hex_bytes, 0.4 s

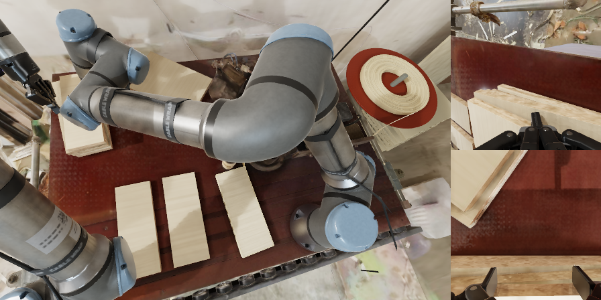R -340 679 394, -19 98 -6, 30 0 -95, 88. L -473 661 356, 33 81 -49, -24 57 78, 0. Camera 747, 10 93 34, 99 -11 0

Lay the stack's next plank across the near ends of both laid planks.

7A68187DB8008008000007BA7F4801800800800FFF
